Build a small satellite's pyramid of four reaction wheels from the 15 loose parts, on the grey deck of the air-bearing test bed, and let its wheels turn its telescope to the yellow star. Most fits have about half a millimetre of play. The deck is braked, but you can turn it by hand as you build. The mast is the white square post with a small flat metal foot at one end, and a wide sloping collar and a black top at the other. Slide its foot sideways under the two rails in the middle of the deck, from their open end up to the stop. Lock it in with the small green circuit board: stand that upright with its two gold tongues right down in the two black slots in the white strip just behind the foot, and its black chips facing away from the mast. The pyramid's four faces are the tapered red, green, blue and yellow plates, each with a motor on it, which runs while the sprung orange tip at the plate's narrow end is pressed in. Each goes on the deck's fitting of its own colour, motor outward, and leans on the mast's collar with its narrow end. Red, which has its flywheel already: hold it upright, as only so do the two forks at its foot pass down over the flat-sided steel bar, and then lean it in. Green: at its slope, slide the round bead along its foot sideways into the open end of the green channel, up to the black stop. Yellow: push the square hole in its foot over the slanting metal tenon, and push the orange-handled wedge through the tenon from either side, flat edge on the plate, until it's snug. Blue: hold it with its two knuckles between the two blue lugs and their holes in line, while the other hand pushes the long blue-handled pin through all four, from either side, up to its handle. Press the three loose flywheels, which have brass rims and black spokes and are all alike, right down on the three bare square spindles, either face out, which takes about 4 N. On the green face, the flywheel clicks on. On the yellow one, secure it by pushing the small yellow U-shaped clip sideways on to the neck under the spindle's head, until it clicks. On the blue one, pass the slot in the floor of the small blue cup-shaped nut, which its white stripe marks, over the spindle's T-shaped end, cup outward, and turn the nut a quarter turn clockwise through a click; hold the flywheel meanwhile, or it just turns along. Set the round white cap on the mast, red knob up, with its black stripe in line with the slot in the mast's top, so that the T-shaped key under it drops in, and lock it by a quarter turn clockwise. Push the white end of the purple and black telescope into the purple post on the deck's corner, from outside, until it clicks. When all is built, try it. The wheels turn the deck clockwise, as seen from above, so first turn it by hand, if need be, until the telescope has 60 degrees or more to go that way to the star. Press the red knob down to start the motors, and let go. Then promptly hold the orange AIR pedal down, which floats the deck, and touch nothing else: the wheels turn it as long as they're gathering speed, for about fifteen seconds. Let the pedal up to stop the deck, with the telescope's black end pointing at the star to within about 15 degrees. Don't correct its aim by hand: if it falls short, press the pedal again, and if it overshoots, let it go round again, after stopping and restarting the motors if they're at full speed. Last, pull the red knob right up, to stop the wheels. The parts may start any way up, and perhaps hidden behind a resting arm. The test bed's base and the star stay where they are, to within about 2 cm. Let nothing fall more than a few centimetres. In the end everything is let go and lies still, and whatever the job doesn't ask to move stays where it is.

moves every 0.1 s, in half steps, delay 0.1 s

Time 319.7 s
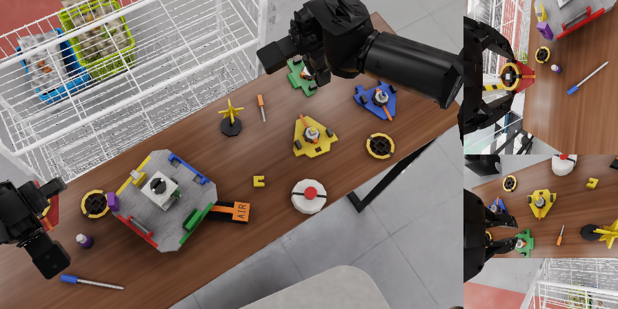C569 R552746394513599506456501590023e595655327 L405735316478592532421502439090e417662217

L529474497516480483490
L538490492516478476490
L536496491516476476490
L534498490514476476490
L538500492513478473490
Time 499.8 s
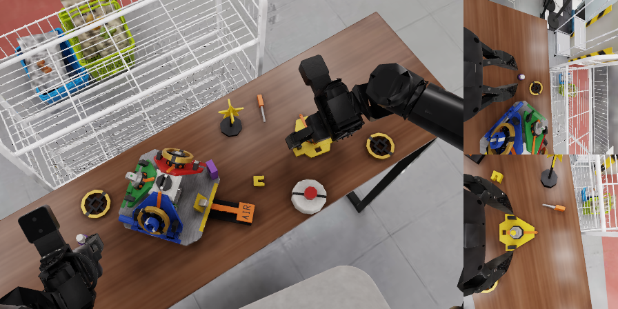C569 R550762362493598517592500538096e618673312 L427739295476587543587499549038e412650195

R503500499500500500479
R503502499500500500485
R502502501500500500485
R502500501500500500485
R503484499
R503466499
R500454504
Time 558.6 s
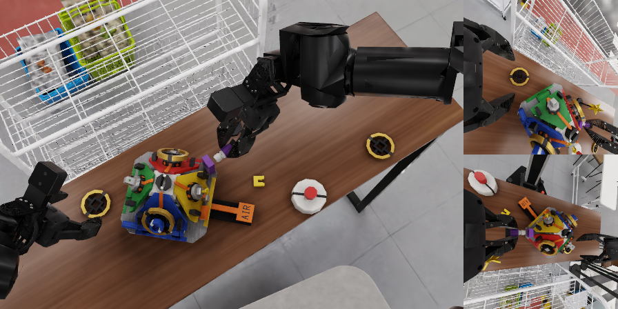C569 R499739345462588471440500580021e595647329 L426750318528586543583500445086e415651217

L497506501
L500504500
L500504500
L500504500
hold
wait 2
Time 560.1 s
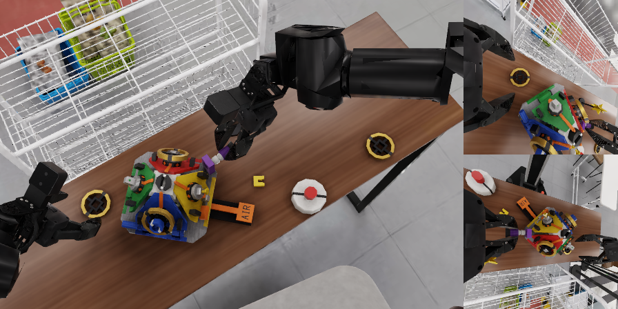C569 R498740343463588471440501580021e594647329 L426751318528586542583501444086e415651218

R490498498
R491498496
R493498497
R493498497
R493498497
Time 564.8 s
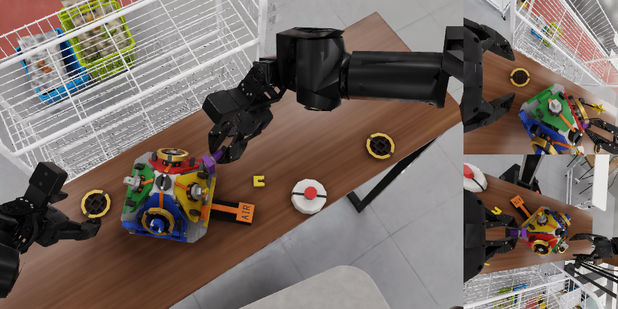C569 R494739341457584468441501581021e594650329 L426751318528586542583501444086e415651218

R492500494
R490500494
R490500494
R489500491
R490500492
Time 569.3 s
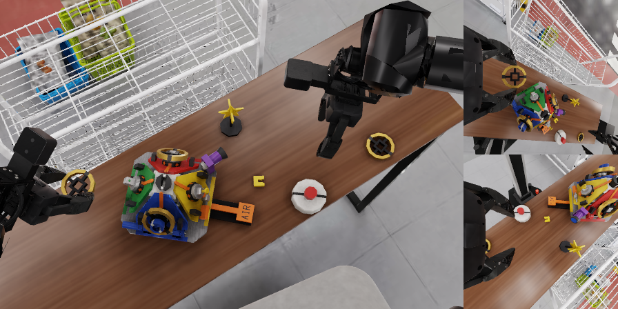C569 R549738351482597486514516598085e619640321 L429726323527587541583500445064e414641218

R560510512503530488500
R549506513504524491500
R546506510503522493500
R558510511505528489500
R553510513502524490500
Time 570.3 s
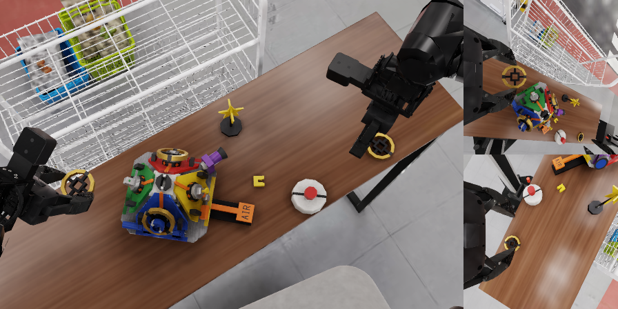C569 R575744354495600497554505584085e627641317 L429726323527587541583500445064e414641218

R553516509504520495500
R543514507502514494500
R529508508502510496500
R521508507503508499500
R519510506503506499500
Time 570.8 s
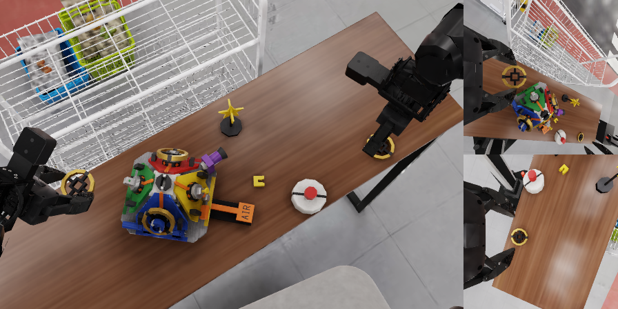C569 R585747356499600500564501577085e630641314 L429726323527587541583500445064e414641218

R519512501
R516510504500504500500
R516508504
R515506506503504499500
R516508504
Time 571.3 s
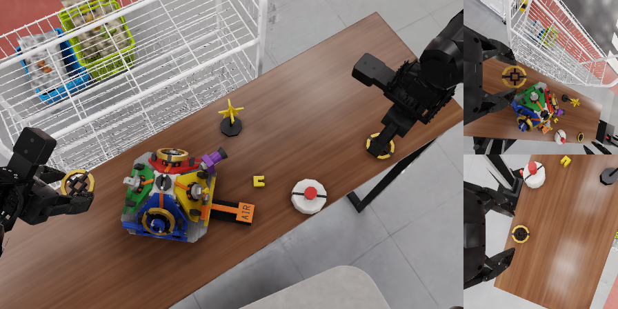C569 R589750356500600500566500575085e631641313 L429726323527587541583500445064e414641218

R512506503500504500500
R506502500
hold
hold
hold
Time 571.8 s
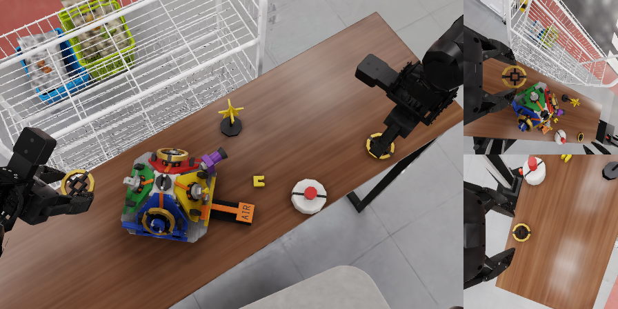C569 R590751356500600501567499574085e632642312 L429726323527587541583500445064e414641218

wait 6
L498498504e500502504
L496496516498496495490e506510518
L493494527492492488490e512522535
L494494534489488480490e519534549
L504494538488482471490e527544554
L516502530484478459490e533552557
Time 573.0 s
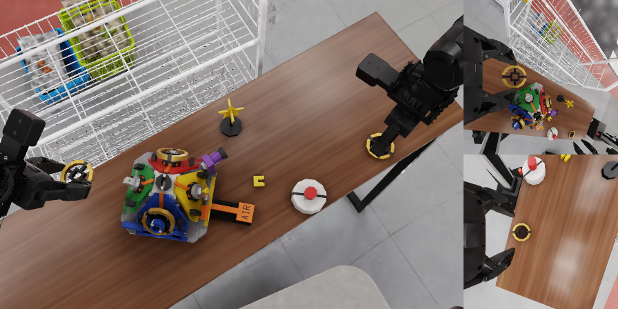C569 R590751356500600501567499574085e632642312 L429724328535586538586487450064e417646225

L533512520480474449490e539558557
L545522507477470441490e543562552
L560526496477470434490e545564542
L564528487477470434490e543560533
L561528484479474440490e540552525
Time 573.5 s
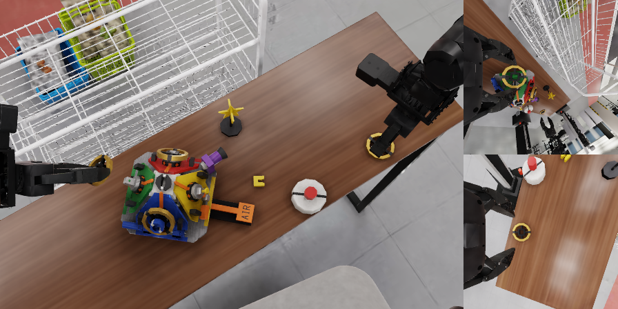C569 R590751356500600501567499574085e632642312 L441726330566567534575439475064e427659238

L550522484483480452490e533540520
L531516489489488469490e521524511
L512508496495494487490e510510506
L504504500
hold
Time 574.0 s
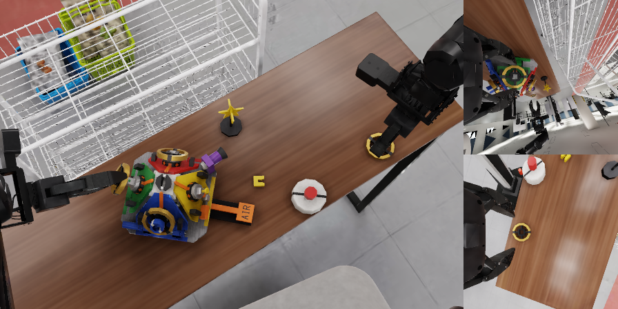C569 R590751356500600501567499574085e632642312 L449730327579549537556418491064e433667242

L503504499
hold
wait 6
L499502502502500501490
L499504502504498502490
L502504501
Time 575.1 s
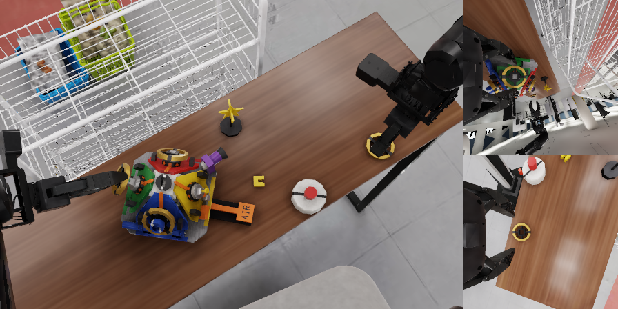C569 R590751356500600501567499574085e632642312 L450731327578550537556418491064e433667242

L504502500
L508502501
L509504499
L507504499
L507504499
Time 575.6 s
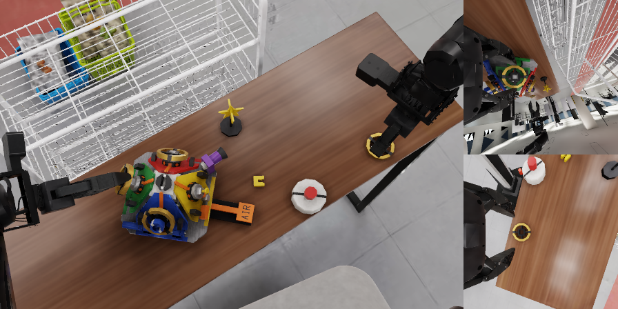C569 R590751356500600501567499574085e632642312 L451732328578549538556418491064e432669240

L504504500
hold
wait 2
L503502499499498502490
L505504498
L505504498
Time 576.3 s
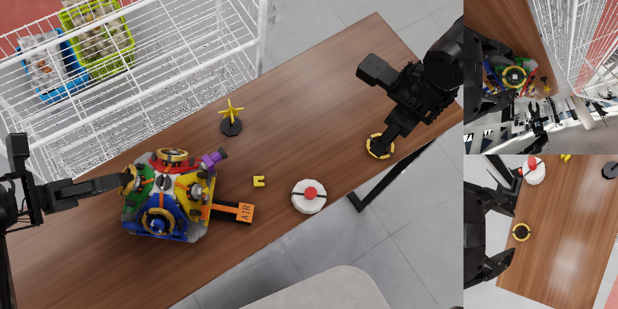C569 R590751356500600501567499574085e632642312 L452732327578550539557418491064e432670239

L507506499
L507506499
L507504499
L506506500
L508504501
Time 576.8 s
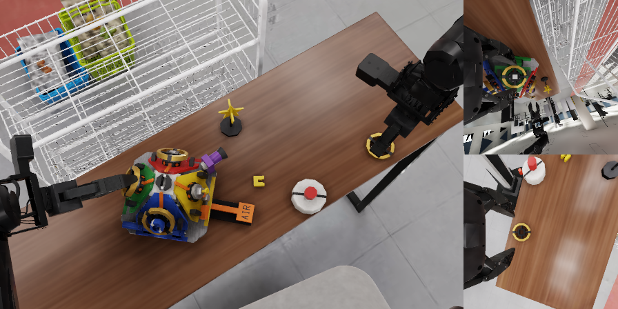C569 R590751356500600501567499574085e632642312 L454734327578550539557418491064e432672238

L506502502
hold
hold
hold
hold
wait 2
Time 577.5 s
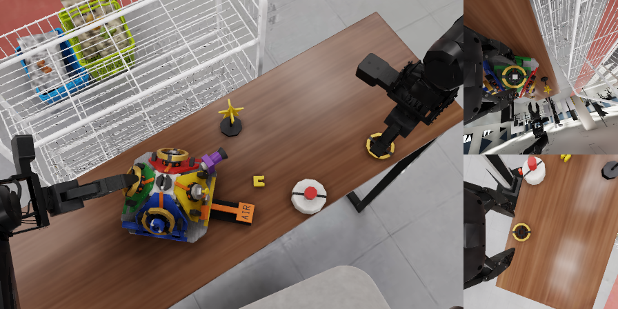C569 R590751356500600501567499574085e632642312 L454734327577550539557418492064e433672237

hold
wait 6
R497520503 L503502499500498500514
R493542506 L503502499500498500513
R496548500 L490494492500500500511
R499542497 L476486490500500500505
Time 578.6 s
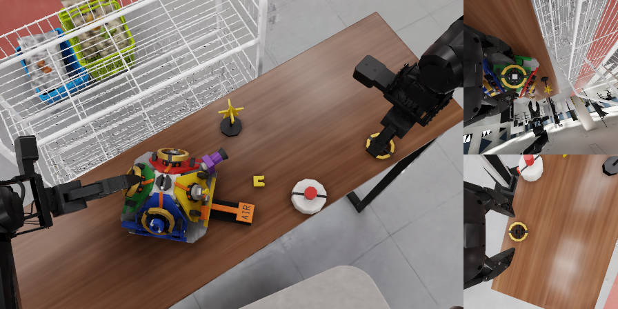C569 R589755358500600501567499574085e631643313 L455734327577550539557418492073e432673236

R501532498 L464476483502498501500
R502526496 L455470477
R499514497500500500463 L447466472513492512500
R499506497500500500463 L448466470522488520500
R499486497500498500468 L451470462526486521500
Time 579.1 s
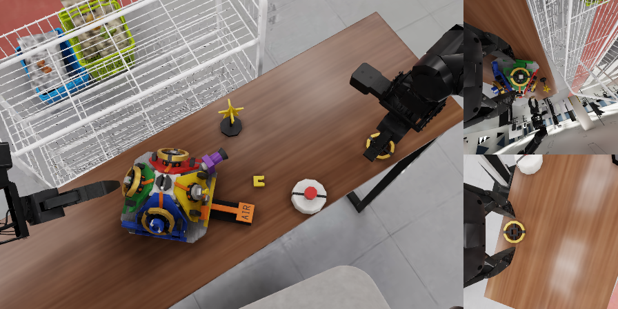C569 R590761358500600501568499574072e629645314 L445728322573551545561422489076e427672227

R501468498500498500484 L460474466527486524500e475520382
R498456504502500501485 L462478467526486526500e482512385
R496454505502500501485 L461484464524486527500
R497472503 L468484467522486526500
R496488505 L467484469522486526500
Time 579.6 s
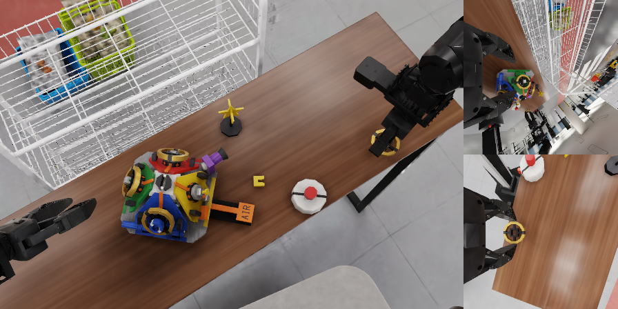C569 R590754357500600501567500574064e631643313 L434722314554553565579441483076e422677198

L467484469521486528500
L468488467518486529500
L469486466516486528500
L467486465516486528500
L465486464516484530500
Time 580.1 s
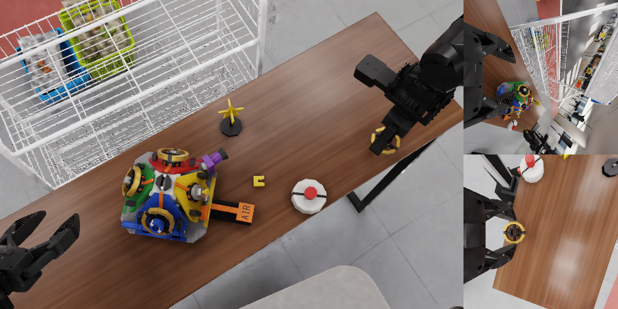C569 R590753357500600501567499574064e631642313 L424718307532550581593466485076e424676176

L465488464515484532500
L467488465512486529500
L472490467509490521500
L476490475506492518500
L483492484504492512500
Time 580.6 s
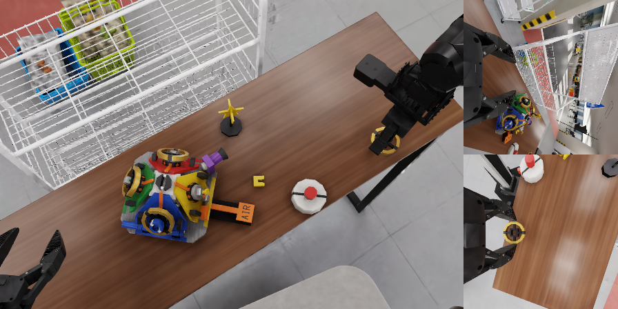C569 R590753357500600501567499574064e631642313 L416715300510545589599490494076e429671161

L487490488503494508500
L487492488501496507500
L485492489501496507500
L487492490502496505500
L487492490502496505500
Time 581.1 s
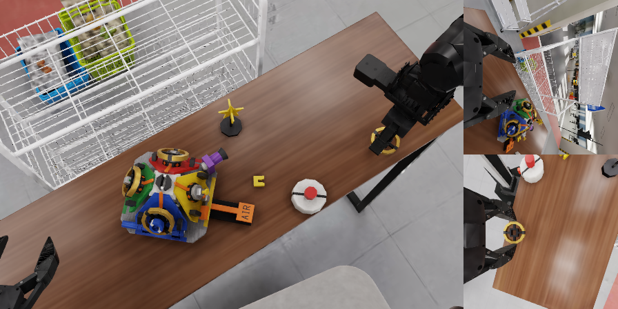C569 R590753357500600501567499574064e631642313 L412714296504544590600496497076e431670156

L486492492504496506500
L490492494502496505500
L495494496
L498494499
L498496499
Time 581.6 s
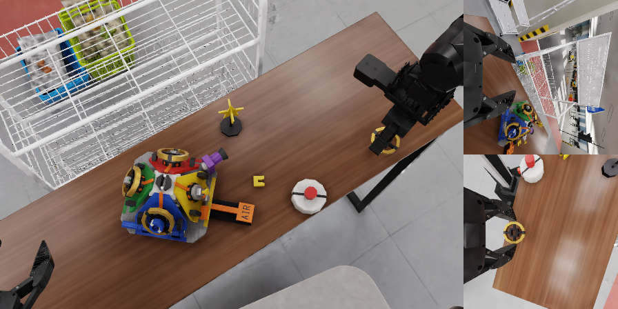C569 R590753357500600501567499574064e631642313 L410713295501543590600499499076e433671155

L497496501
L497496501
L497496501
hold
hold
hold
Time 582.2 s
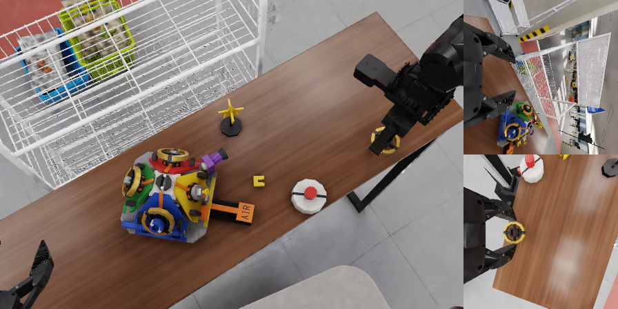C569 R590753357500600501567499574064e631642313 L410713295500543590600500500076e433671155

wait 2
R487502501504496502490e499502502
R449504507510486508490e497504501
R399504510518474518490e497506501
R345496499527464528490e497510501
R302478473530456538490e497512501
R270452438530450547490e497514501
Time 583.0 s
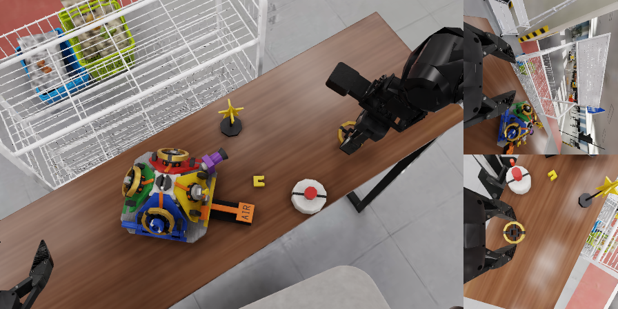C569 R565752360482597517551494586064e631644313 L410713295500543590600500500076e433671155

R257422402527450554490e496516500
R267396367521452559490e496516500
R298376350517456559490e498514499
R341372346510462554490e501512498
R390390368506470544490e501508498
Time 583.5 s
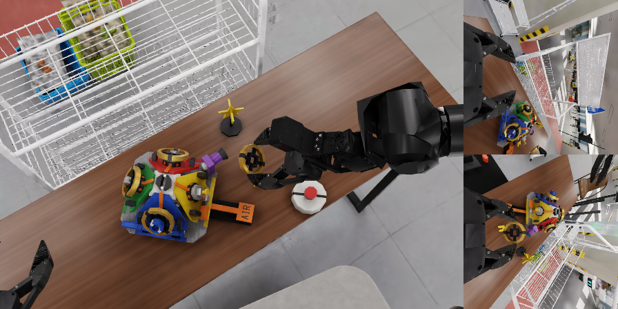C569 R508726333431570519517490598064e630647313 L410713295500543590600500500076e433671155

R440430415502482527490e500506500
R480476466501494509490e500502500
R496496494
hold
hold
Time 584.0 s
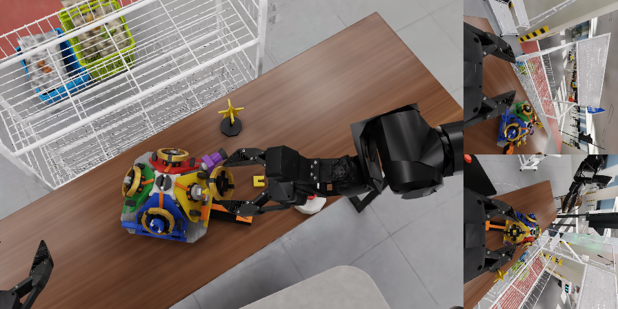C569 R497714319419558513508490599064e630648313 L410713295500543590600500500076e433671155

hold
R500520496
R500540496497500501490
R499552497
R494548500
R492538499
R496530500
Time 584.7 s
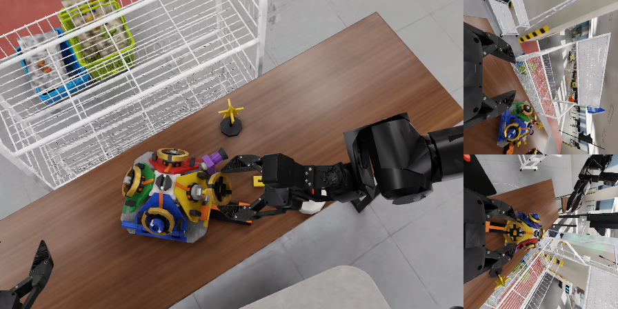C569 R495723319419557512508490599064e627652314 L410713295500543590600500500076e433671155

R493522501
R488514502
R486510503
R488510504
R490512503
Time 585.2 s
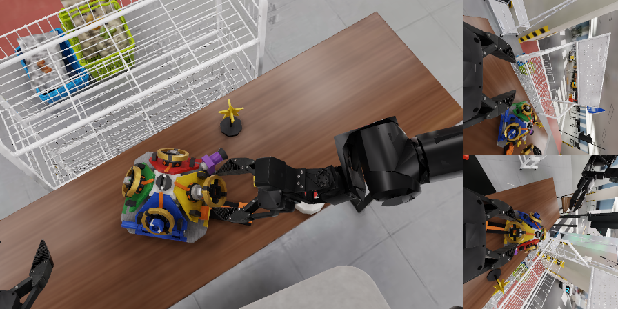C569 R493727319419557512508491599064e624655316 L410713295500543590600500500076e433671155

R490512503
R493508501
R497504501
hold
hold
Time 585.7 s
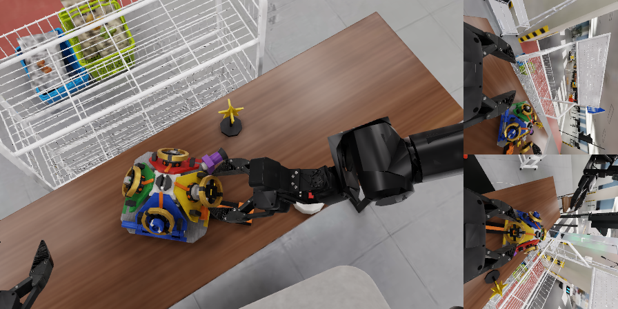C569 R491728319419557512508491599064e622656317 L410713295500543590600500500076e433671155

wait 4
R500502500502498501490
R499504502504498502490
R497506501
R493508501
R488508502
R486510503
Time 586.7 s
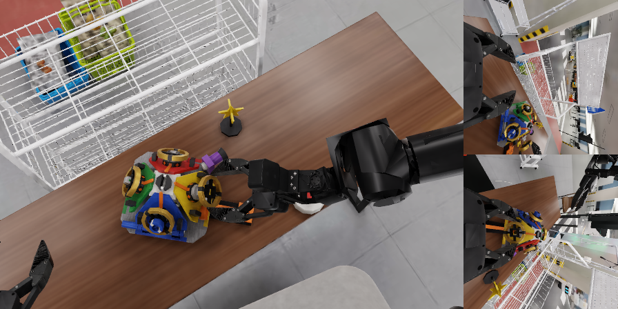C569 R490730320418557512507489599064e621657317 L410713295500543590600500500076e433671155

R487508501
R488508502
R490506503
R490506503
R490506503
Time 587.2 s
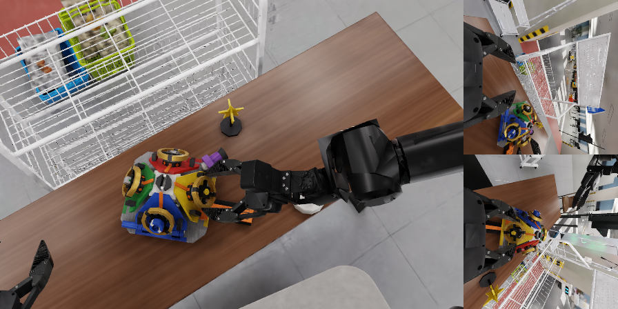C569 R487732320419557512507489599064e618659318 L410713295500543590600500500076e433671155

R493506501
R491504501
R490504503
R493502501
hold
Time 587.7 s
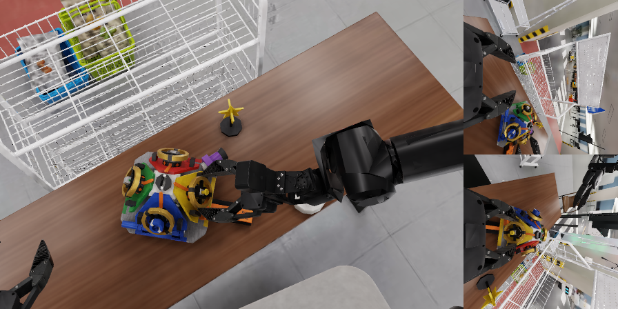C569 R485733321419557512507489599064e617660319 L410713295500543590600500500076e433671155

hold
hold
R497500501502500501514
R497500501502500501512
R500500500502500501510
R502502501501500498505
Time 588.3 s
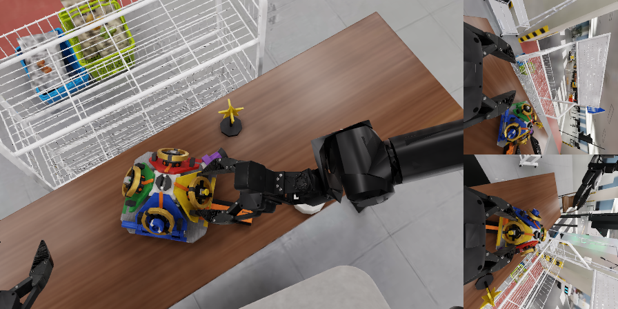C569 R485733321418556513507489599072e616661319 L410713295500543590600500500076e433671155

hold
hold
hold
hold
R508492497
R519486497
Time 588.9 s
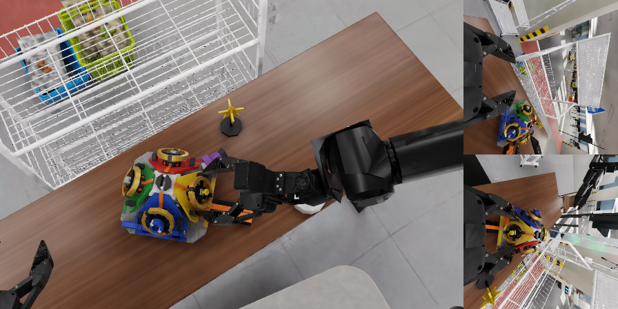C569 R485733320419557512507489599075e617660319 L410713295500543590600500500076e433671155

R535478499
R546472499
R553480507498500484500
R556494516497500471500
R541496526500498468470
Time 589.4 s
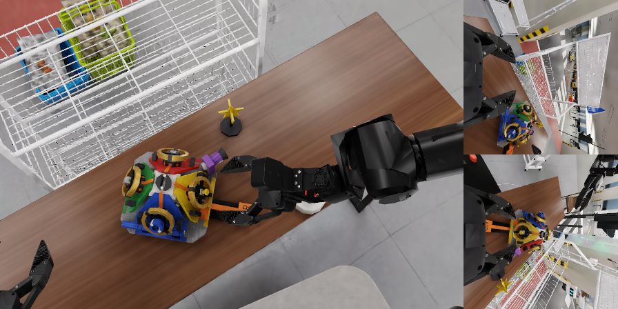C569 R496730320424564511506490599075e623654317 L410713295500543590600500500076e433671155

R536506528498498467470
R526510526497498466476
R525514528497498466490
R521516528498498467500
R521518528499500465500
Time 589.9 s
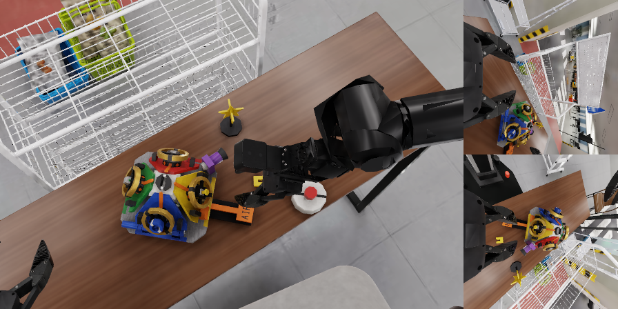C569 R506734325448585507501492600047e614649323 L410713295500543590600500500076e433671155

R520518525497500464500
R519518527497498466500
R523524529497498466500
R525528523496500464500
R522528520496500468500
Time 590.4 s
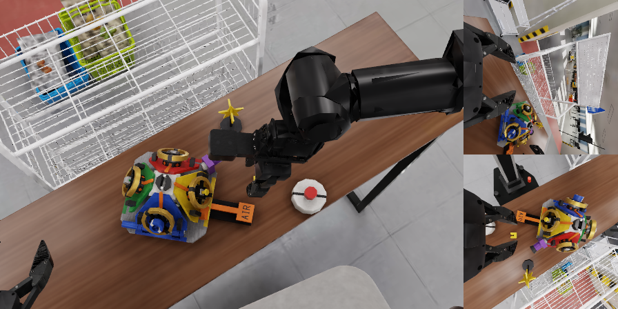C569 R512740331477597504498496600046e596647329 L410713295500543590600500500076e433671155

R518524518497500475500
R517520516497500481500e452474506
R511514511498500488500e466470503
R510510513501500492500
R507512505499502493500
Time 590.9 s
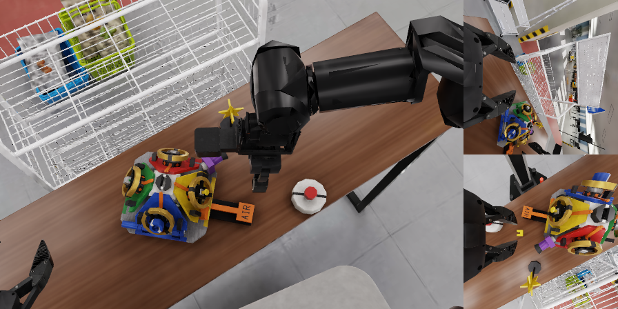C569 R516745334495600501497498600046e583643331 L410713295500543590600500500076e433671155

R506514502499502493500
R507516503e482486501
R508516501498500495500e485482500
R510510506500500494500
R503506503
